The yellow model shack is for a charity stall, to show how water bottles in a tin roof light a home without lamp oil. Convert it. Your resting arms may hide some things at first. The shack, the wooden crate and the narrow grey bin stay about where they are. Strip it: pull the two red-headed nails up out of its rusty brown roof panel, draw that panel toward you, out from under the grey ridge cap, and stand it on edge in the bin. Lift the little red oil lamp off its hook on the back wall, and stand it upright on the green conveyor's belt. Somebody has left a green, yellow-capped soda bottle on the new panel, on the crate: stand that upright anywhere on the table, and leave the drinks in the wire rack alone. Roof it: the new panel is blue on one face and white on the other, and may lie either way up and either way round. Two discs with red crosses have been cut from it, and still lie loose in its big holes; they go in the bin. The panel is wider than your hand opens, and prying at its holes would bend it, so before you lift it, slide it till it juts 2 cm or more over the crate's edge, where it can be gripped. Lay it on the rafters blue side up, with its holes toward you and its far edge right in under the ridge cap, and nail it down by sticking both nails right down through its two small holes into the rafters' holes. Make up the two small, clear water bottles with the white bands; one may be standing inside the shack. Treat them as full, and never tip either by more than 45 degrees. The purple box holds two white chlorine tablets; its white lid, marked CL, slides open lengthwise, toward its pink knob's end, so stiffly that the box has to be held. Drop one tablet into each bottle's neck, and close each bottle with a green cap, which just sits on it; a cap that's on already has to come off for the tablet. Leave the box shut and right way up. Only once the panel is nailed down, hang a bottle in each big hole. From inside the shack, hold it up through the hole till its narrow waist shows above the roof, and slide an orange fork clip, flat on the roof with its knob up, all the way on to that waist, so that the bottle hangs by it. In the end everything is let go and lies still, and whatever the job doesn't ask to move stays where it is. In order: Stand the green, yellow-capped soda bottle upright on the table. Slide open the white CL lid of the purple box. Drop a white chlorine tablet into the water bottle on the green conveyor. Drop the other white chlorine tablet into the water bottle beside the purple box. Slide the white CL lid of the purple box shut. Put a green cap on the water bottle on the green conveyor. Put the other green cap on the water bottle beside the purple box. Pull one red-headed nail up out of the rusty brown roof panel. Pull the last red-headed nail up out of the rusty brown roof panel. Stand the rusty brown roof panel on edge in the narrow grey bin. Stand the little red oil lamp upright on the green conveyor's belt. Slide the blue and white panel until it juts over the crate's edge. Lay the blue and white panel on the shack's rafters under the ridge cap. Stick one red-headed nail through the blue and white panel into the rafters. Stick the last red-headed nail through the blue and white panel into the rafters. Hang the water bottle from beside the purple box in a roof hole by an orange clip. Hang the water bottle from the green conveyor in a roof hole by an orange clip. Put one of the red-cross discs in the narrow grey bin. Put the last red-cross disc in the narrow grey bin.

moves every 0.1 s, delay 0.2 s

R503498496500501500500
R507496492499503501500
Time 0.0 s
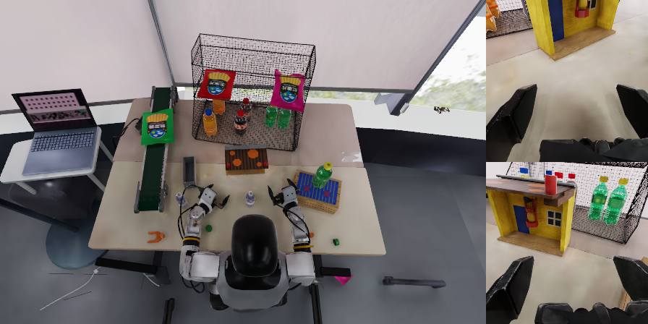C559 R537757378465516592593492537082e557755288 L478773376551528581584504446082e454753292

R516489483499506502500
R524483477498509503500
R518486482499507503500
R520484483499508502500
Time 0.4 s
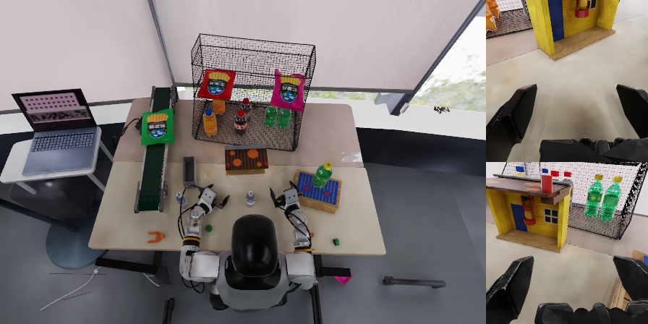C559 R540756374469517593594493533082e558755284 L478773376551528581584504446082e454753292

R524484480498509502500
R525484477498509503500
R528482479498510503500
R531482480497511503500
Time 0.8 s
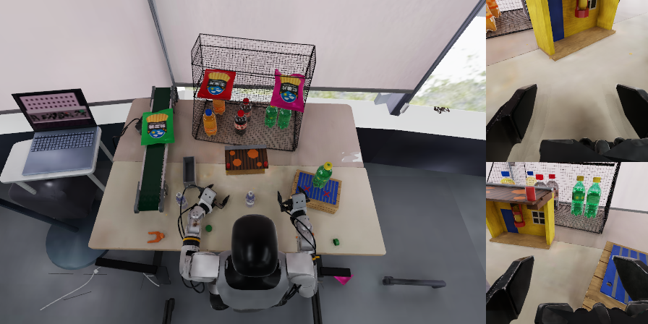C559 R548751367478519596597496523082e558755278 L478773376551528581584504446082e454753292

R530484482497511503500
R533485486496511502500
R537485490495512502500
R534488492495511502500
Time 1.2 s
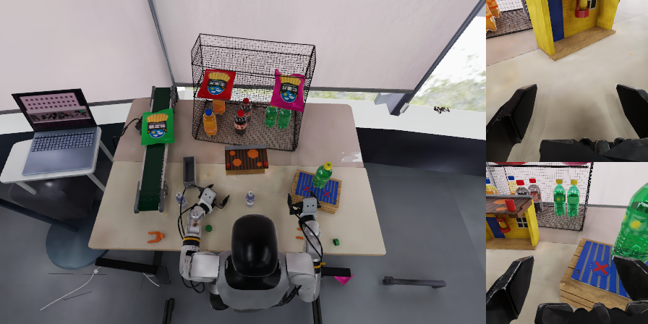C559 R558745361489521597599500511082e559754275 L478773376551528581584504446082e454753292

R535492501494511502500
R534494509494510501500
R531496511494509501500e520491524
R525503511493507501500e516491517
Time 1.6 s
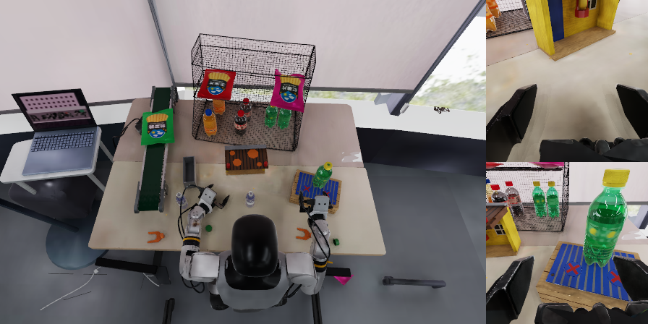C559 R569739361501524597600501499082e562753281 L478773376551528581584504446082e454753292

R518505512494504501500
R514504513496504501500
R512505511496503500500
R509504509497502500500
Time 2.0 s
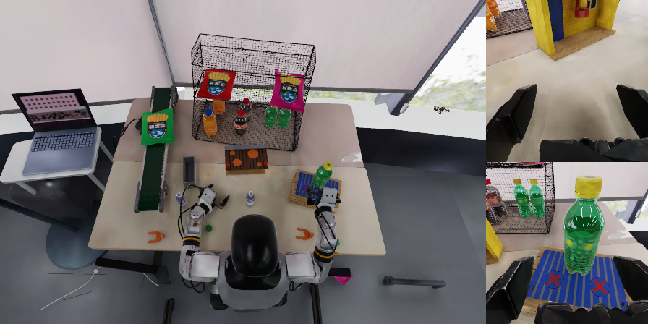C559 R577738366508529595600501491082e567751289 L478773376551528581584504446082e454753292

R509503507497502499500
R508502506
R508501506498502499500
R508501507
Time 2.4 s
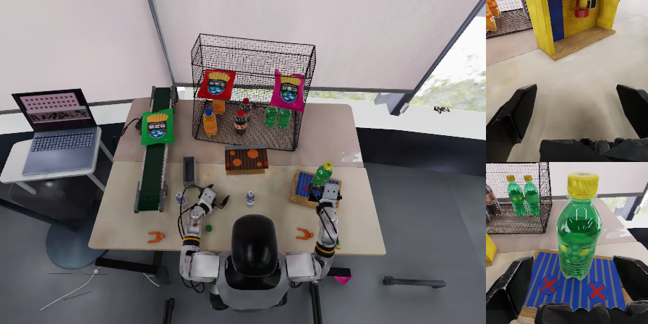C559 R579739369509532594599501490082e569750292 L478773376551528581584504446082e454753292

R507500507
R506501504
R504500502
R503499501
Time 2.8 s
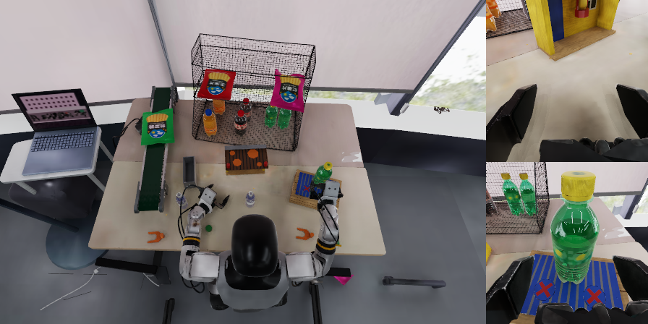C559 R580739372511533594599501489082e570749294 L478773376551528581584504446082e454753292

R503499501
R503498500
R503498500
R502499500
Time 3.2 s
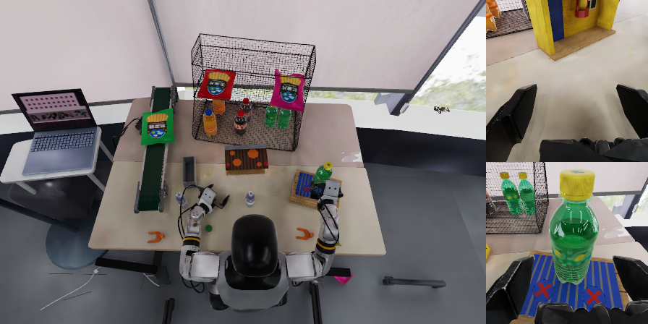C559 R581739372511533594599500488082e570749294 L478773376551528581584504446082e454753292

hold
hold
R501500502
R501501504
R502503510
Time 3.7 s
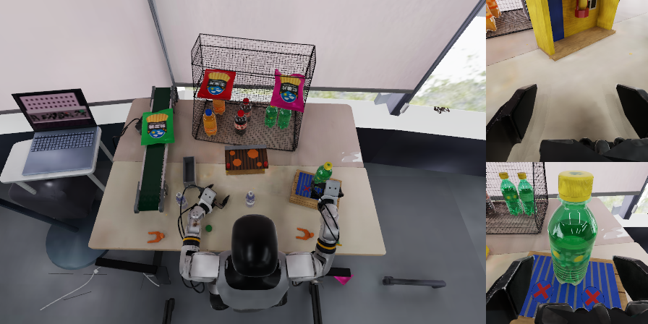C559 R581739372511533594599500488082e570748294 L478773376551528581584504446082e454753292

R501505515
R501507519
R501508518
R500507516
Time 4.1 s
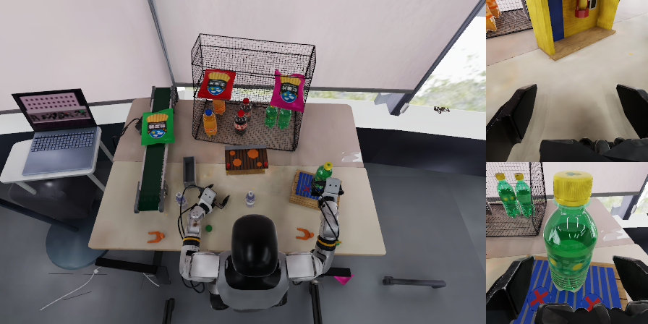C559 R582740376512533594599500487082e570748296 L478773376551528581584504446082e454753292

R500504510499500499500
R499503508
R499503507
R499503509
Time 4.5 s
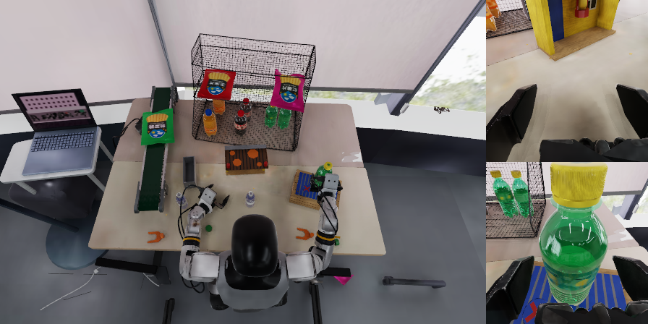C559 R582742380512534593599500487082e570747299 L478773376551528581584504446082e454753292

R499502509
R499501507
R499501506
R499501506
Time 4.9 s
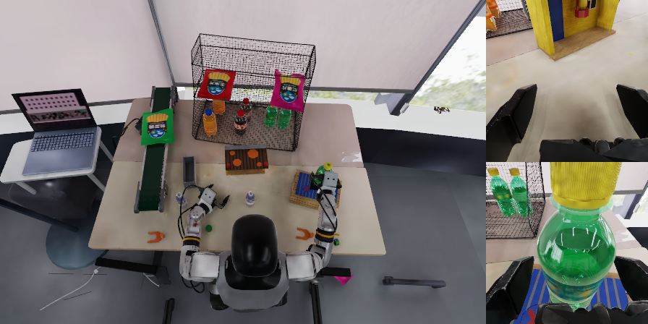C559 R583743383512534593599500487082e570747300 L478773376551528581584504446082e454753292

R499500505
R499499503
R498498501501499499460
R498498501501499499460
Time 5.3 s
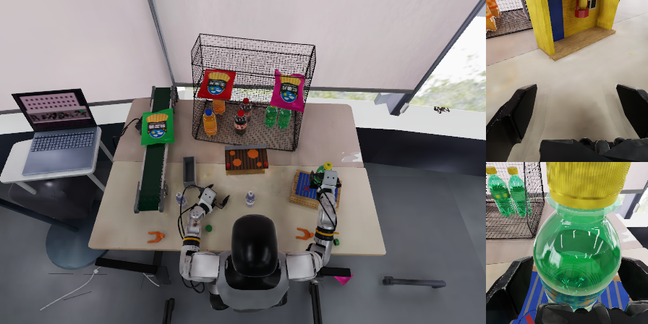C559 R583744384513535593599500487082e569747301 L478773376551528581584504446082e454753292

R498498501501499499460
R499499500500499499460
R499499500500499499460
R499499500501500500460
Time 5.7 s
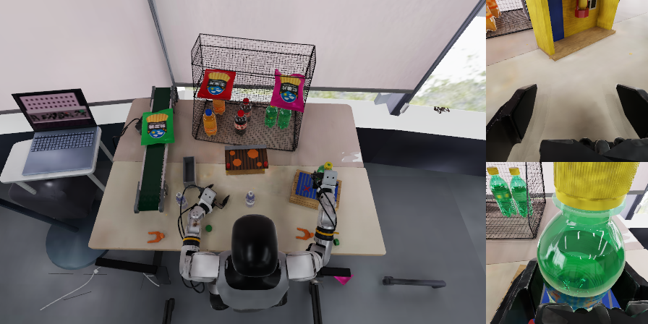C559 R583744385512534593599499488058e570746301 L478773376551528581584504446082e454753292

hold
hold
hold
hold
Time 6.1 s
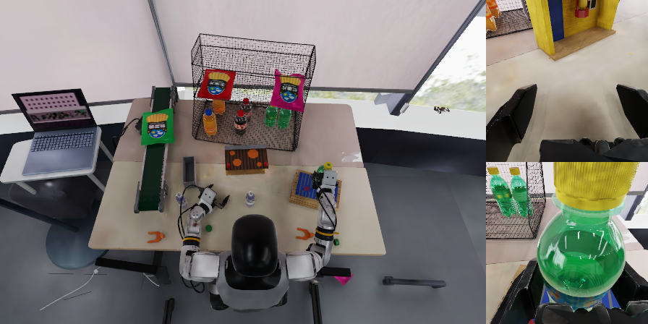C559 R582744385512534593599499488058e570746301 L478773376551528581584504446082e454753292

R499498500
R500496500
R500492500
R500488501
R503483500
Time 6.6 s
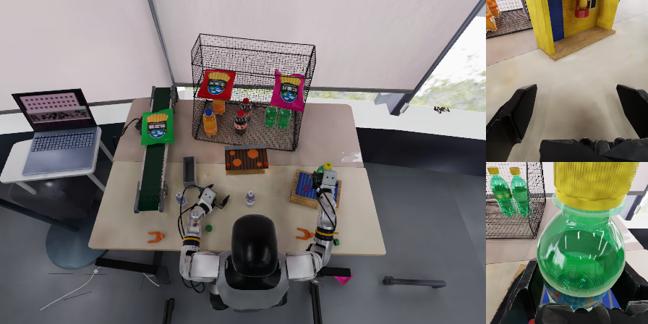C559 R582744384512534593599499488058e570746301 L478773376551528581584504446082e454753292

R505479500
R516481497503504500490
R525485495504506500490
R536488492505509501490
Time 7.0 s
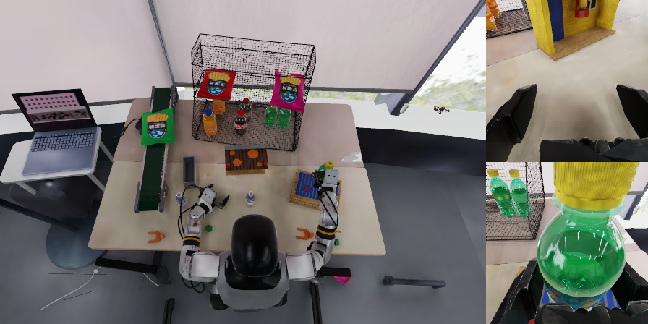C559 R583741384513535593599499487058e571745303 L478773376551528581584504446082e454753292

R542490491505511501490
R537491493505509501490
R538491492505510500490
R541493491505511499490
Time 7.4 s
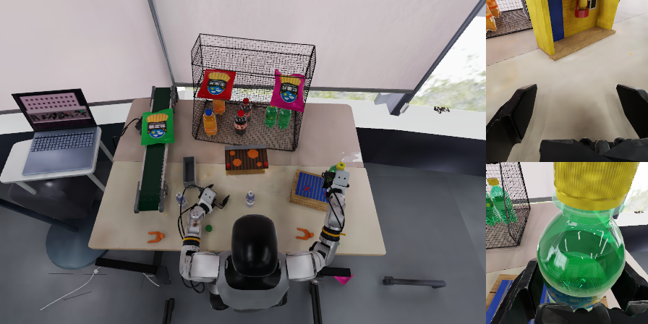C559 R594739382521533592597501477058e573744301 L478773376551528581584504446082e454753292

R538493492505510499490
R539495491504511499490
R541496490504512499490
R539497490504512499490
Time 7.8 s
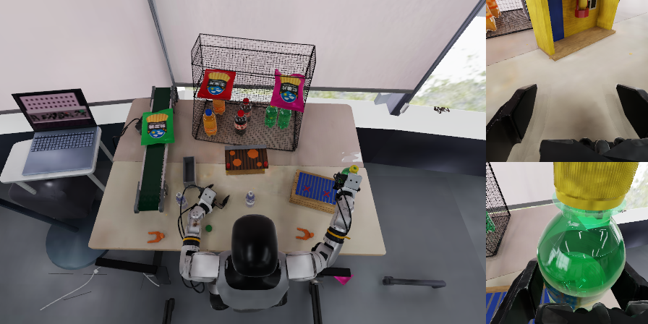C559 R606739379531530590594503466058e574743300 L478773376551528581584504446082e454753292

R539500490503512499490
R540503490502514499490
R536502491502513499490
R532509494501514499490
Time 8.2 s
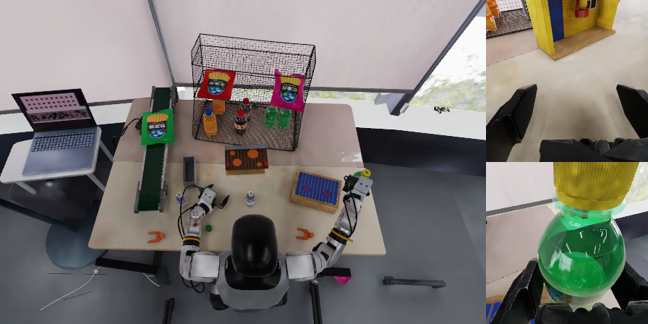C559 R618741376543529586589504454058e575743300 L478773376551528581584504446082e454753292

R529516495499516499490
R521512498499512498490
R511516501498509499490
R505515504498507498490
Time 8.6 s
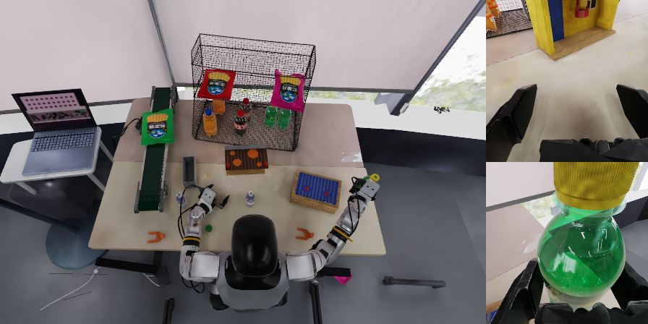C559 R629748374556531577580504440058e574742303 L478773376551528581584504446082e454753292

R502515506497507498490
R502511505498505498490
R501507505499503498490
R501505505
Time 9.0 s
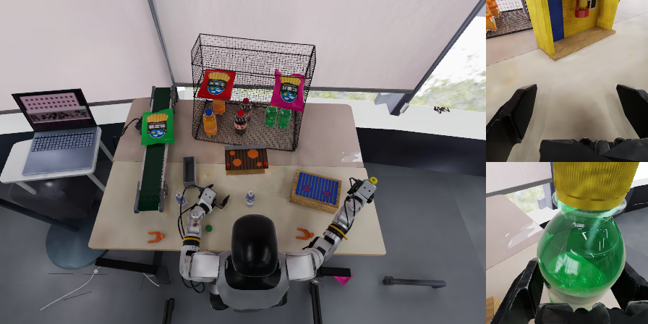C559 R630756374563535570574502433058e572743305 L478773376551528581584504446082e454753292

R500501505
R501499504501500497490
R500498504501500497490
R501499504501500497490
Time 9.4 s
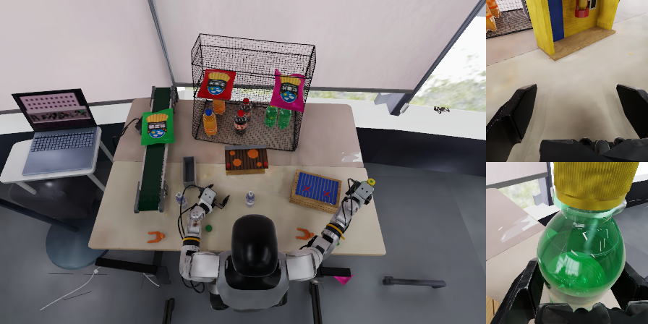C559 R630760375564537568572501431058e571743306 L478773376551528581584504445082e454753292

R500497504501499497490
R500497504
R500499503
R500499503
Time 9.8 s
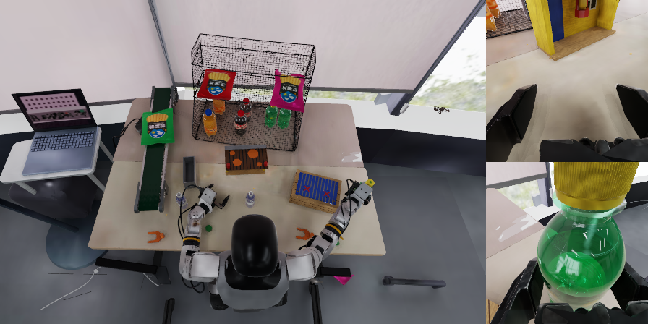C559 R630762375565535567572501430058e570743306 L478773376551528581584504445082e454753292

R499499503
R499499502
R499499502
R499499502
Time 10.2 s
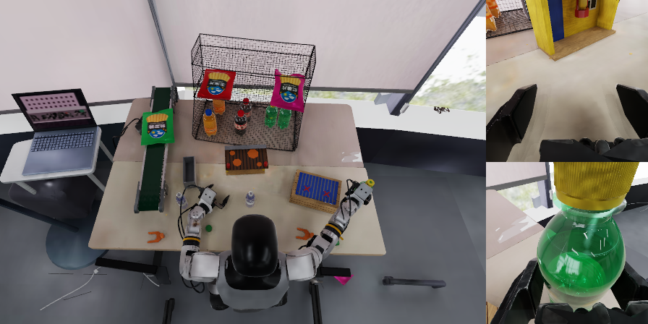C559 R631762375565534568572501430058e570743307 L478773376551528581584504445082e454753292

R499499502
R499499502
R500499502
hold
hold
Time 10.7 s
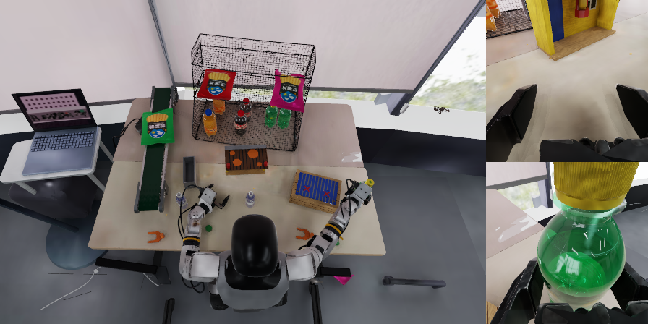C559 R631762375565534568572500431058e570743307 L478773376551528581584504445082e454753292

hold
hold
R500499500501500500524
R500499500501500500524
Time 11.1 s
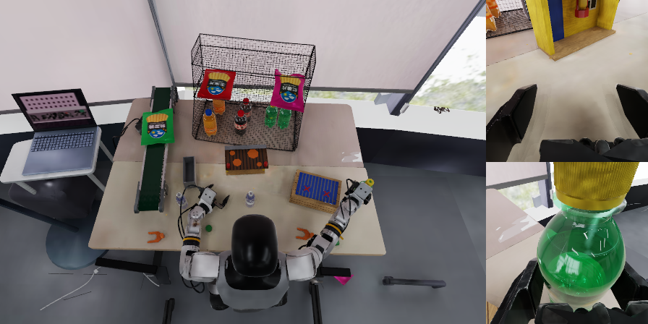C559 R631762375565534568572500431058e571743307 L478773376551528581584504445082e454753292

R500499500500501500520
hold
hold
R500502499
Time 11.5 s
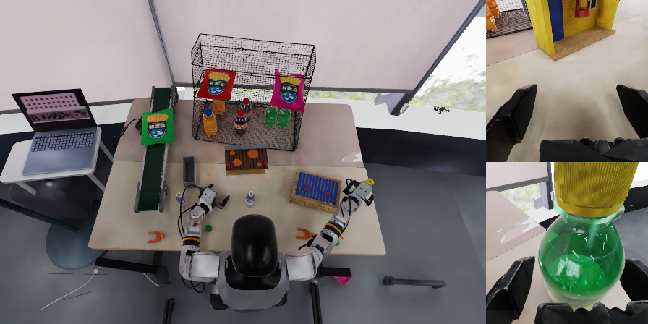C559 R631761376565533568572500431080e571743307 L478773376551528581584504445082e454753292

R499502499
hold
hold
R500502499
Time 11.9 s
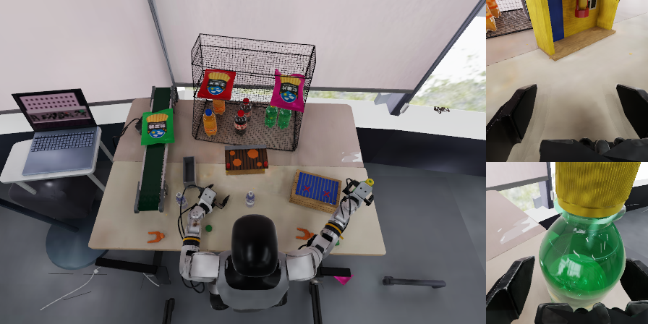C559 R630761376565534568572500431080e570743307 L478773376551528581584504445082e454753292

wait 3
R498499497 L502499497499502501500
R495497495 L504498495499503502500
R488490489 L509496488497508505500
R484483485 L512495483496512507500
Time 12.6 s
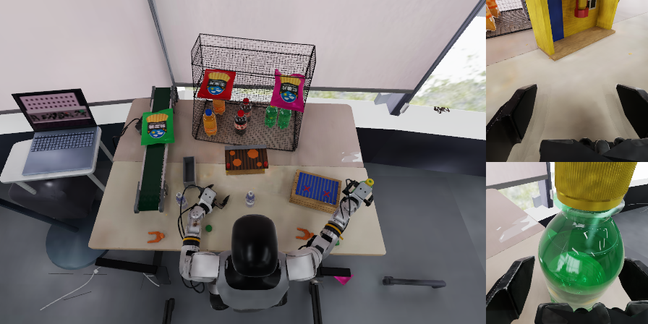C559 R630761375565534567572499431080e570744306 L479773376552529581583505445082e454753292

R479481481502498501500 L515493478495515509500
R477478480502497500500 L518492475494517509500
R474482483502493500500 L520492474493518510500
R473486486501489500500 L520492473493518509500
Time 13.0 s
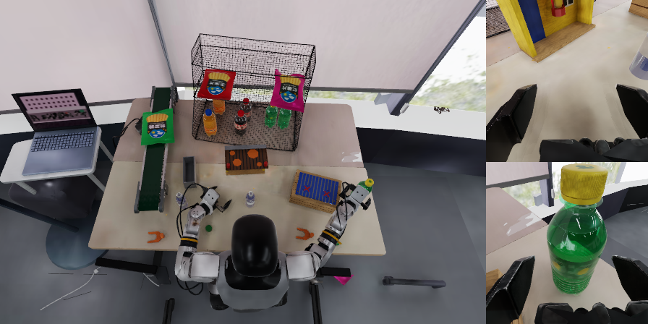C559 R624758369564535568573499432080e568748299 L483770370560536571574508433082e450751291

R471493490501483500495 L520491473493518509500
R469496493501479500495 L519491473493517509500
R469498495501477500494 L518492473493517510500
R468498496500477500500 L518493473493517510500
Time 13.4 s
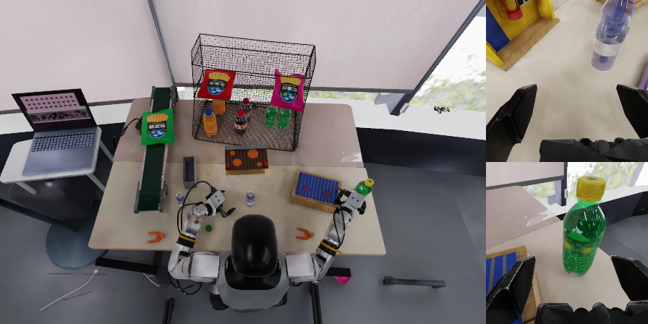C559 R615755363554535577582498443078e567751290 L490767361569549554556510418082e446748293

R468497496501477499494 L518493473493518510500
R468497495501477499500 L517493473493517510500
R469497495501477499495 L516497472492517510500
R469497494501477499500 L515501472492517510500
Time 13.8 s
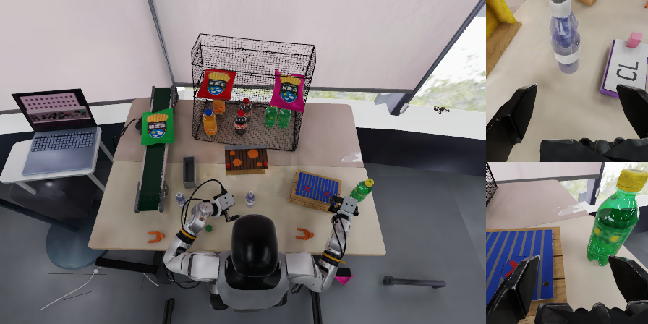C559 R603756361531536588595498468070e569750281 L497764352572560534536510407082e443744299

R469498493501477499495 L513510474492515509500
R470498493500477500500 L512516477493513509500
R470498493500477500494 L508517483495510507500
R471499492500478500500 L505514490497507505500
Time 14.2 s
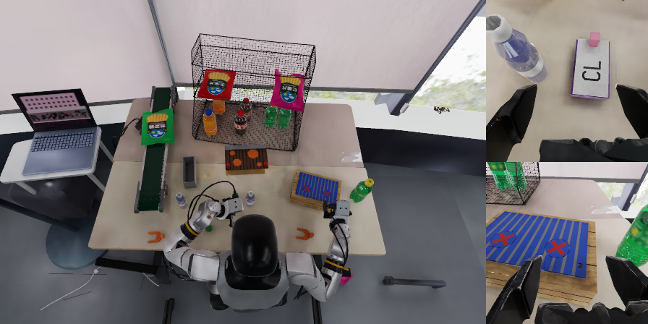C559 R592756359505537593600497496065e571748274 L503764343570570514514505401082e443740305

R472501491500478500494 L501510498499502503500
R472501491500478499500 L500504502
R473501490499478499495 L499501504
R473502490499479499500 L498500504
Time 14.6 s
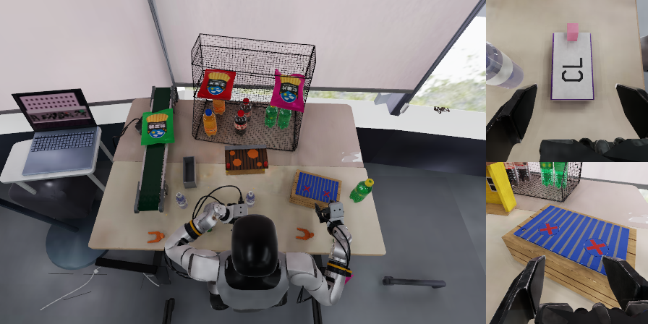C559 R580756356478537590597496525058e573745271 L506768338568574504505500400082e443740307

R474502490499479499495 L498499505
R474502490499479500500 L499499504
R474503490499479499494 L499499504
R474502490499479499500 L499499503
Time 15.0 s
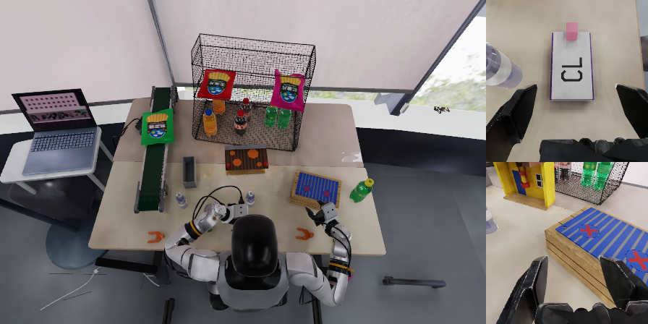C559 R569756353454538580586496551052e575743271 L506769338567574504505500400082e444740307

R474503490499478499494 L499500502
R474503490498478499500
R474503491498479499495
R475503490498479499500
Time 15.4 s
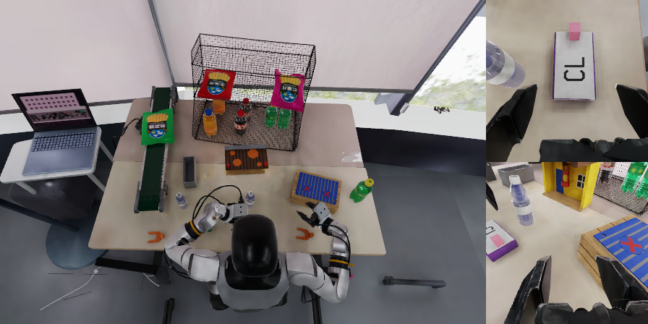C559 R558757350434539564568496573045e577742274 L505768339567574505506501400082e444740307

R474503490499479499495
R475503490499479499500
R474505490498479499495
R475507491498479499500
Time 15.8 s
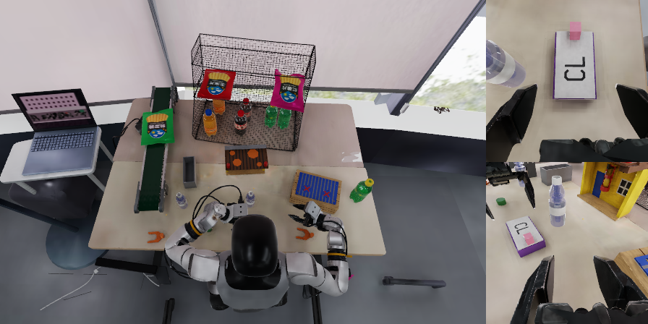C559 R547757347419541543545496589039e579741280 L505768339567574505506501400082e444740307

R476513491498480499500
R479516492498482499500e502497518
R485515493498487500500e503496514
R489512494499490500500
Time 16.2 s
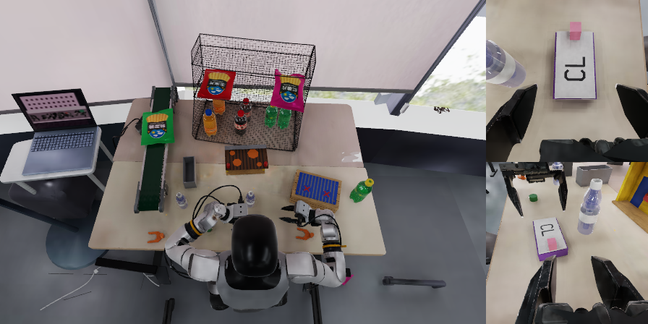C559 R537760343412543519520497598035e579742286 L505768339567574505506501400082e444740307

R490508497499492502500
R492507499500493501500
R495507499500495500500
R496506499500496500500e503495507
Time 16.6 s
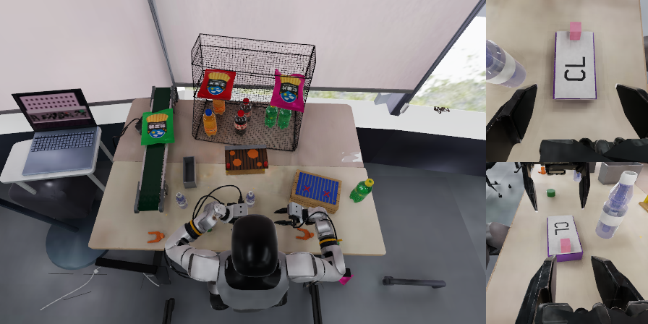C559 R532764341410543505505498600035e579741291 L505768339567574505506501400082e444740307

R498504501e505492507
R497503501499498502500
R495502501500498503500
R496502502500497502500
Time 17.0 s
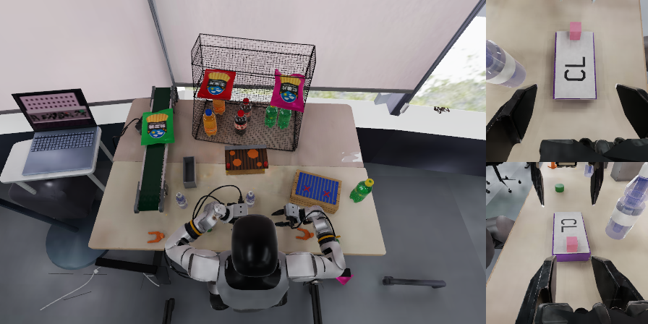C559 R530767339411545498498499600035e579740294 L505768339567574505506501400082e444740307

R499500502
R501500503e502496503
R502499503e503496501
R502497503
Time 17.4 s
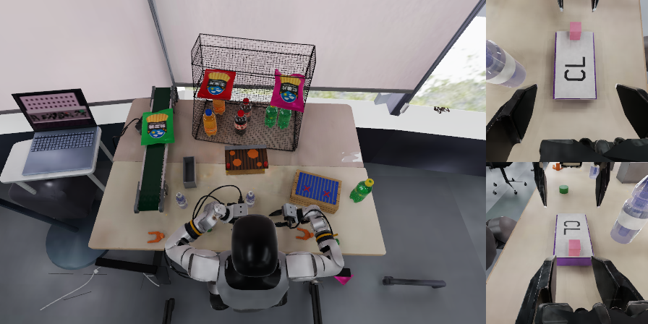C559 R528768339410544494494500600035e578741295 L505768339567574505506501400082e444740307

R502496504501503502500
R503496505501503502500
R502496504
R502498503
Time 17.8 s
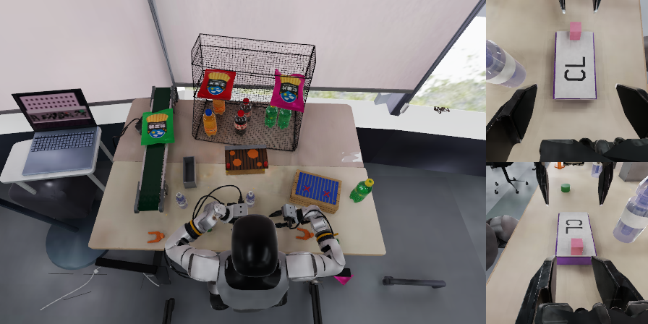C559 R528769339410544494494500600035e579740296 L505768339567574505506501400082e444740307

R501499502
hold
hold
hold
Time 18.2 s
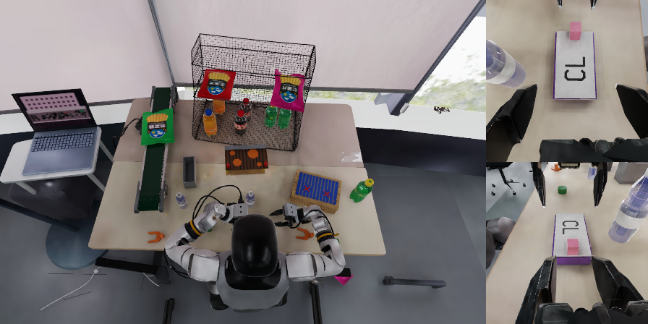C559 R529768340410543496495499600035e579740296 L505768339567574505506501400082e444740307

R498501500 L501502500
R496501500 L502505500
R491503499 L506511501
R487505498 L507515500
R488506497 L506513500
R490506497e500498503 L505512499
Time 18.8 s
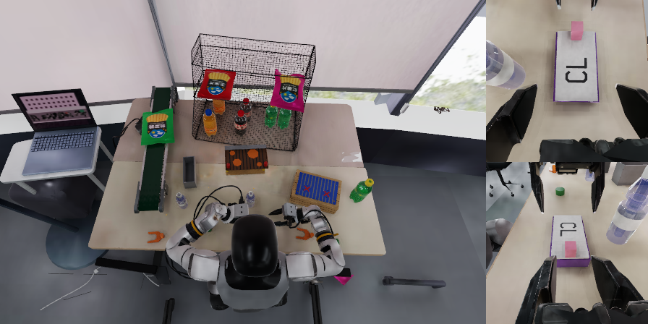C559 R527768340409542497497499600035e579740296 L507770339567574505507501400082e445741307

R491505498e501498504 L505510499
R491504497 L504510499
R491503498 L504509500499501500500
R491502498501499501500 L504508499
